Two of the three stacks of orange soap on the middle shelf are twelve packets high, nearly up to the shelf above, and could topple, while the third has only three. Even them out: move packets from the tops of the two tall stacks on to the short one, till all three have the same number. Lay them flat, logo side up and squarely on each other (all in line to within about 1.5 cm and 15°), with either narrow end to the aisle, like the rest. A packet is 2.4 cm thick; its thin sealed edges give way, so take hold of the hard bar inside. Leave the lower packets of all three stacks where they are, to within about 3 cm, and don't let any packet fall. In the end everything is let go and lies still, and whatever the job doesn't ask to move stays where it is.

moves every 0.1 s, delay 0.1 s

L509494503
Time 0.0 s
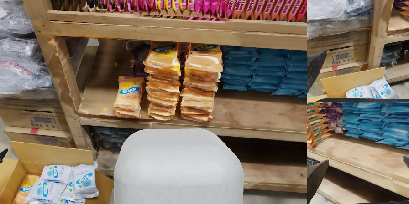C550 R613670370459526587591503542101e610691229 L390674365536528589593499462101e401686223

L519489506501501500500
L529483509501503500500e494481497
L531482510501503500500e493474496
L532485509500503501500
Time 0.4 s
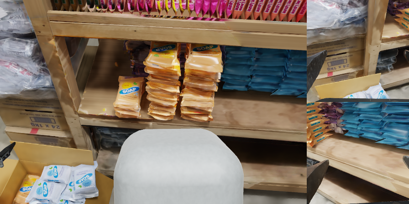C550 R613670370459526587591503542101e610691229 L399668369538526589592498461101e400682222

L521491505
L521490505501502501500e496479497
L526485508501502500500e494473497
L533486508499503501500
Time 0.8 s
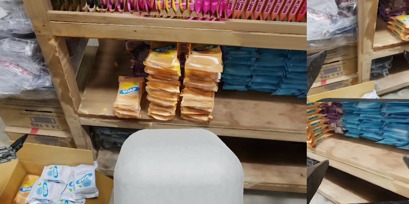C550 R613670370459526587591503542101e610691229 L409663372541525588591498458101e398676222

L522491505
L522489505501502501500e496478500
L527486507501502500500e494472501
L534487508500503500500
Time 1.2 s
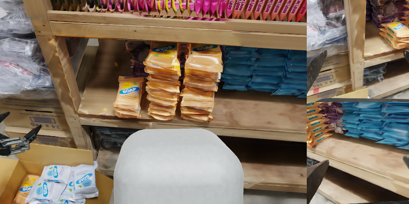C550 R613670370459526587591503542101e610691229 L419657375543524587590498456101e395669224

L523491505
L523491504500502501500e495477503
L528486506501502500500e493472505
L534487507500503501500
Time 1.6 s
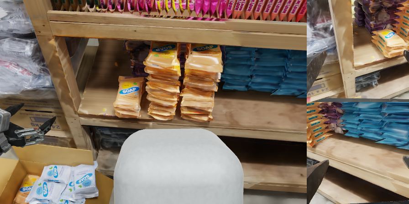C550 R613670370459526587591503542101e610691229 L429652378545523586589498454101e391662226

L523492505
L523491504501503501500
L528487505
L534486506501503500500
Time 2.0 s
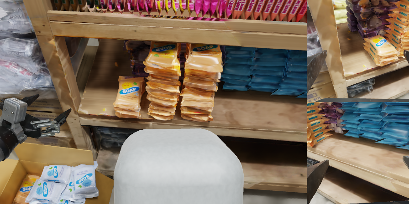C550 R613670370459526587591503542101e610691229 L439647381547522585588498452101e386659232

L523491503
L523492503500502500500
L529488505500502500500
L536486505501504501500e473509548
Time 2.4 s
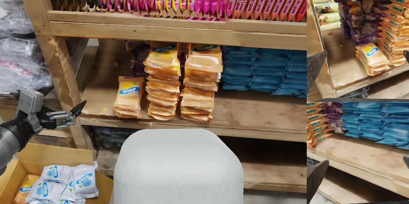C550 R613670370459526587591503542101e610691229 L450642383550521584586498449101e378658242

L523491503e480515538
L524488502502503500500
L529487504
L535486503501503500500
